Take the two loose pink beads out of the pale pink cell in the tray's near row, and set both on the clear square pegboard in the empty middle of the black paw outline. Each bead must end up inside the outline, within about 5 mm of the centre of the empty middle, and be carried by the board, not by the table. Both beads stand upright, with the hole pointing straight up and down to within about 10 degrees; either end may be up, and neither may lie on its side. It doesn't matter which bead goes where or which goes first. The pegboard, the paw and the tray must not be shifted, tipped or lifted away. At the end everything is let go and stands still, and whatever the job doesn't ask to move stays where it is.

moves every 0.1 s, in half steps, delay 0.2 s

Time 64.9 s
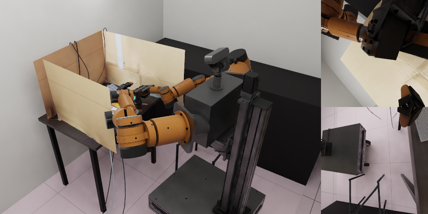C534 R462810703505594467511467406150e570754699 L448779714557467575513594532151e455740576 E500517

hold
hold
L497500500
L496500498
L496500496
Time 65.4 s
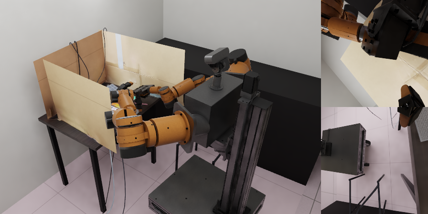C534 R462810703505594467511467406150e570754699 L448778714557467575513594532151e455740576 E500517

L496502496
L497502497500502500500
L496502498
L494502497
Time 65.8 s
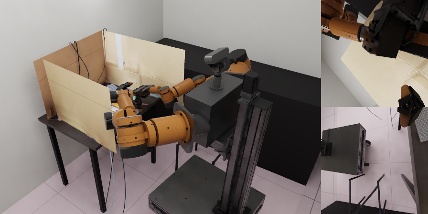C534 R462810703505594467511467406150e570754699 L447778713557466575513594532151e455742575 E500517

L496500498
R499502501 L496502498500502500500
L496502498
R500502500 L496504498500502500500
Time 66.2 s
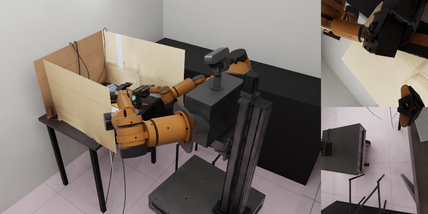C534 R462810704505594467511467406150e570754699 L446778712558466574513594532151e454743575 E500517

R499504501 L496504498
R497504503 L496504498500502500500
R499504501 L497502500
L497502500500502500500
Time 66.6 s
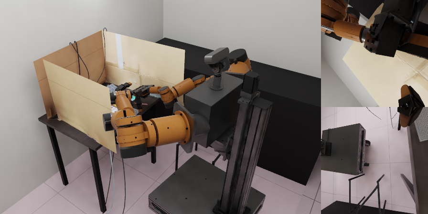C534 R461810704505594467511467406150e570754699 L446779712559466573514594532151e453743574 E500517

hold
hold
hold
hold
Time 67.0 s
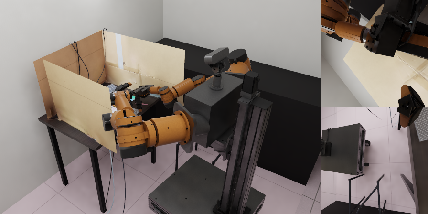C534 R461810704505594467511467406150e570754699 L445779712560467573514594532151e452743574 E500517

hold
R501502501
R500504503 L499502501
R499504501
R500504500 L500502500
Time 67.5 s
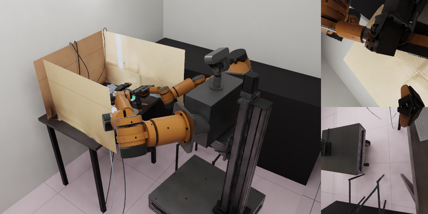C534 R461811704505594467511467406150e570754699 L445779712560467573514594532151e452743574 E500517

hold
R500504500
L499504501
R500504500 L500504503
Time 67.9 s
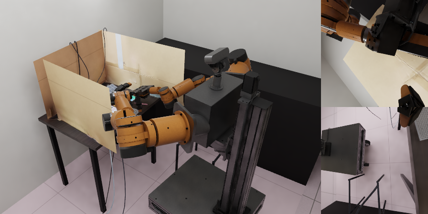C534 R461811704505594467511467406150e570754698 L445779712560467573514594532151e452743574 E500517

hold
hold
hold
hold
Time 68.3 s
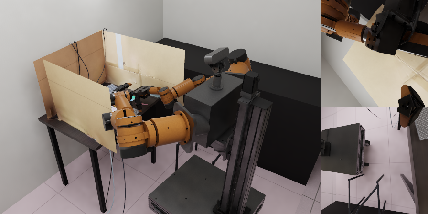C534 R461812704505594467511467406150e570754698 L445780712560467573514594532151e452742575 E500517

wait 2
L500502500
hold
L500502500
hold
L500502500
L500504500
hold
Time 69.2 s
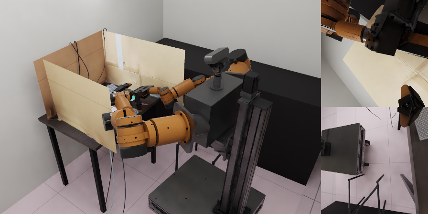C534 R461812704505594467511467406150e570754698 L445780712560467573514594532151e452742575 E500517

L500500500
hold
hold
hold
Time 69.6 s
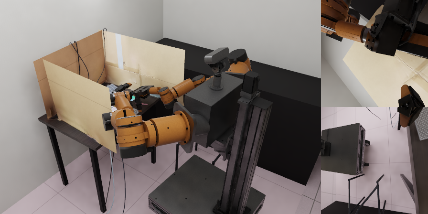C534 R461812704505594467511467406150e570754698 L445780712560467572514594532151e452742575 E500517

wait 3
L501500501
hold
L503502500
hold
hold
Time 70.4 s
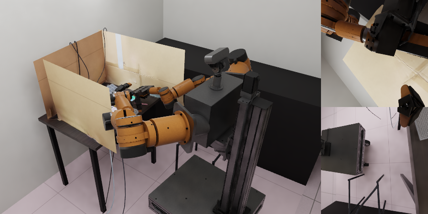C534 R461812704505594467511467406150e570754698 L445780713560467572514594532151e453742575 E500517

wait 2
L501500501
L503500503
L504500504
L503500503
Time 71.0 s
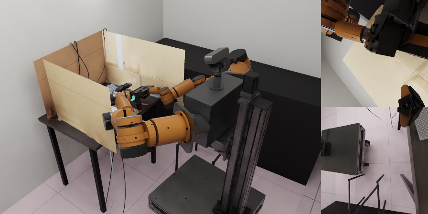C534 R461812704505594467511467406150e570754698 L446780713560467573514594532151e453741575 E500517

hold
hold
hold
hold
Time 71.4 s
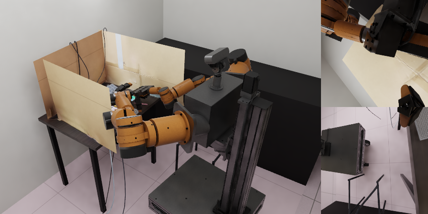C534 R461812704505594467511467406150e570754698 L446780713560467573514594532151e453740576 E500517

L501500501
L503500503
hold
hold
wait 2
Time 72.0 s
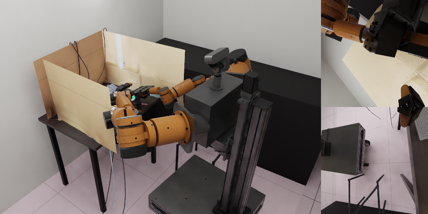C534 R461812704505594467511467406150e570754698 L446780713560467573514594532151e454739576 E500517

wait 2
R500500500
R500498500
L501500501
R500498500 L501498501
R500496500
R500496500 L500498500
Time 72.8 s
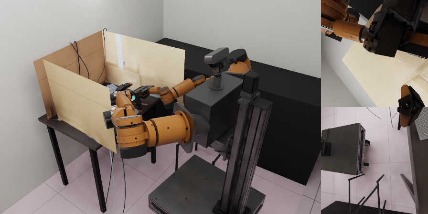C534 R461812704505594467511467406150e570754698 L446780714560467573514594532151e454738576 E500517

R500496500 L500496500
R500496500 L501496501
R500496500
R500496500 L500496500e506508500
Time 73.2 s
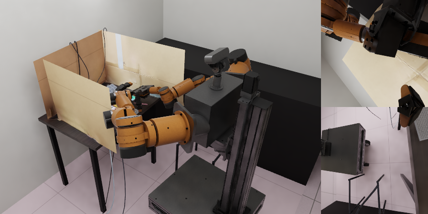C534 R461811704505594467511467406150e570754698 L447779714560467572514594532151e454738576 E500517

R500496500 L500496500e507510499
R500496500 L501498501
hold
hold
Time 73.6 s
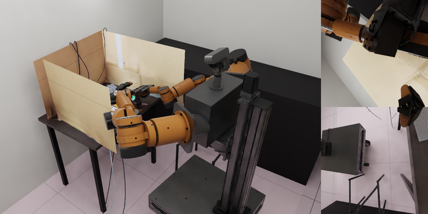C534 R461810704505594467511467406150e570754699 L447778714560467573514594532151e454739576 E500517

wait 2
R500488500e500488500 L500490500e500490500
R500488500e500488500 L500490500e500490500
R499496501e502492496 Le506492500
Re502494493 Le508494500
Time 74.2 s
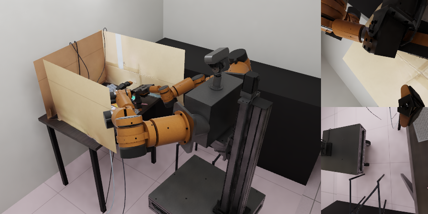C534 R461809704505594467510467406150e570753699 L447777714560466573514594532151e454738576 E500517

Re502494493 Le508494500
Re502494493 Le508494500
Le508494500
Le508494500
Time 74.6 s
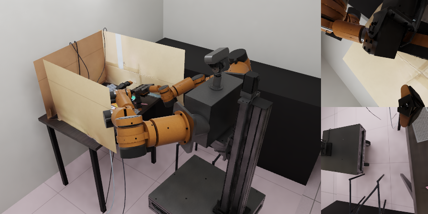C534 R461808704505594467511467406150e570753700 L447777714560467572514594532151e454738576 E500517

Le508496500
Le508496500
Le508494500
Le508494500
Le508496500
Le508496500
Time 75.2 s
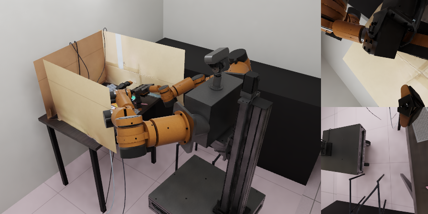C534 R461808704505594467511467406150e570753700 L447777714560467573514594532151e453738576 E500517

Le508494500
Le508494500
Le508496500
Le508496500
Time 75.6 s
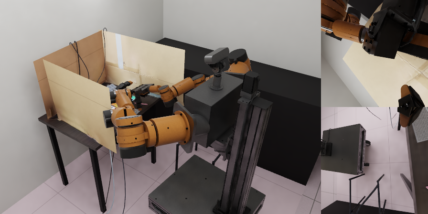C534 R461808704505594467511467406150e570753700 L447777714560467573514594532151e453738576 E500517

Le508494500
Le508494500
Le508496500
Le508496500
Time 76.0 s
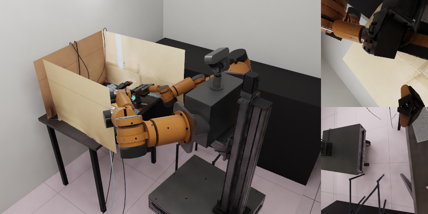C534 R461808704505594467511467406150e570753700 L447777714560467573514594532151e453738576 E500517

Le508494500
Le508494500
Le508496500
Le508496500
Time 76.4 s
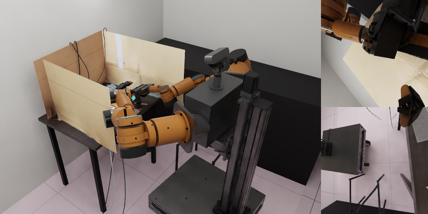C534 R461808704505594467511467406150e570753700 L447777714560467573514594532151e453738576 E500517

Le508494500
Le508494500
Le508494500
Le508496500
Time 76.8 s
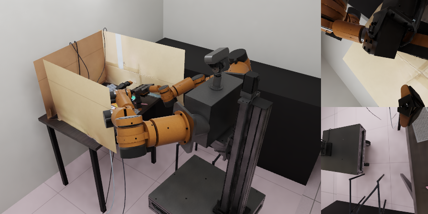C534 R461808704505594467511467406150e570753700 L447777714560467573514594532151e453738576 E500517

R500502500e500502500 Le500502500
R500504500e500504500 L500504500e500504500
R500506500e500506500 L500506500e500506500
R500506500e500508500 L500506500e497508500
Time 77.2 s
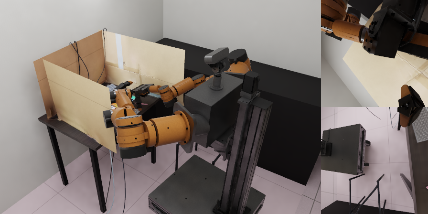C534 R461808704505594467511467406150e570753699 L447777714560467572514594532151e454738576 E500517

R500506500e499508501 L500506500e496508498
R500506500e498508504 L500506500e494510500
R500506500e498510504 L500506500e493512498
R500506500e498512504 L500506500e493512498
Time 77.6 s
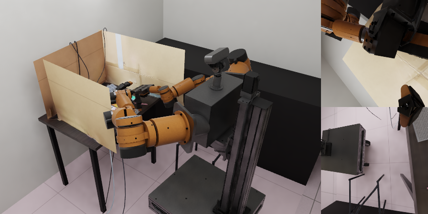C534 R461809704505594467511467406150e570754699 L447778714560467573514594532151e454739576 E500517

R500508500e499510501 L500508500e497510500
Re500504500 Le500504500
Re499502501 Le499504499
Re499502501 Le497504500
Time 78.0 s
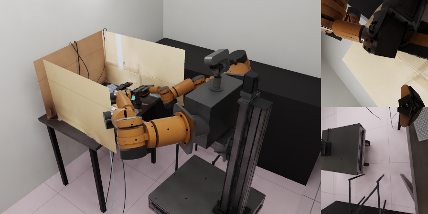C534 R461810704505594467511467406150e570755699 L447779714560467573514594532151e454740576 E500517

Re499502501 Le497502500
Re500502500 Le497502500
hold
hold
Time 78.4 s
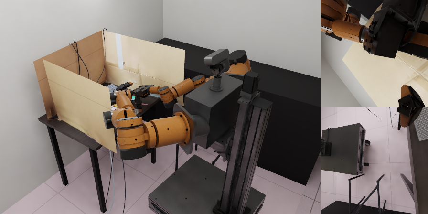C534 R461810704505594467511467406150e570755699 L447779714560467573514594532151e454740576 E500517

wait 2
L499500499
L497500497
L496500496
hold
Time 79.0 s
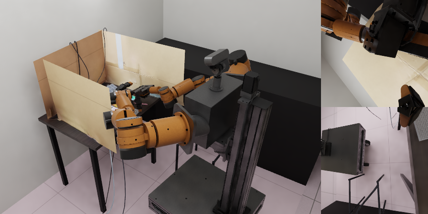C534 R461810704505594467511467406150e570755699 L447779714560466572514594532151e453741576 E500517

L497502497
L497502497
L497502497
hold
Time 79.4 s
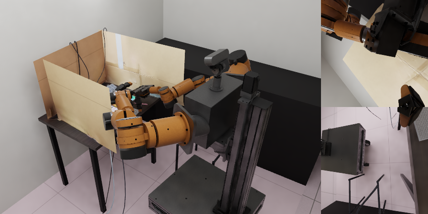C534 R461810704505594467511467406150e570755699 L446779713560467572514594532151e453742575 E500517

L497502497
L497502497
hold
L500502497
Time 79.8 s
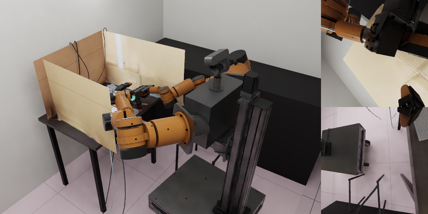C534 R461810704505594467511467406150e570755699 L446779713560467572514594532151e452744575 E500517

L500504497
L499504499
hold
hold
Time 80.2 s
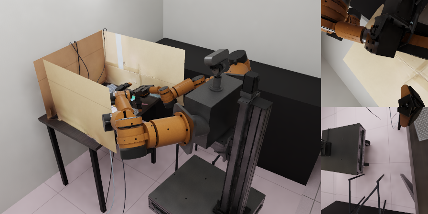C534 R461810704505594467511467406150e570755699 L446779712560467572514594532151e452744574 E500517

hold
L500502500
R499502499 L503504500
R497504500
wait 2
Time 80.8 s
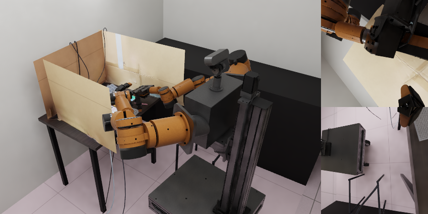C534 R461811704505594467511467406150e570755699 L446780712560467573514594532151e452744574 E500517

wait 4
L500502500
hold
L500502500
hold
L500504500
hold
L500500500
hold
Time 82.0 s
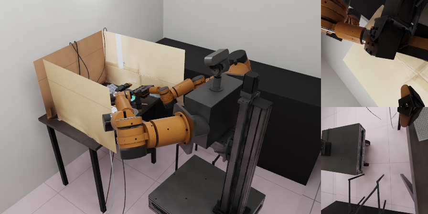C534 R461811704505594467511467406150e570755699 L446780712560467572514594532151e452744574 E500517

hold
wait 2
R501502501
hold
R500504500
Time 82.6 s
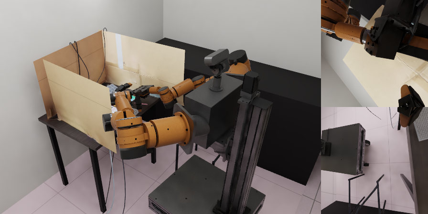C534 R461811704505594467511467406150e570755699 L446780712560467572514594532151e452744574 E500517

hold
hold
R501502501
R500502503
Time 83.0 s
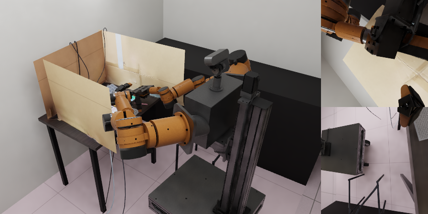C534 R461811704505594467511467406150e570755699 L446780712560467572514594532151e452744574 E500517

hold
R500502500
hold
R499504501
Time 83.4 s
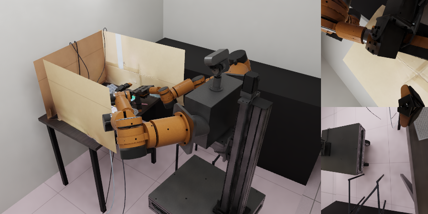C534 R461811705505594467511467406150e570755699 L446780712560467572514594532151e452744574 E500517

R500500500
R500500500
hold
hold
hold
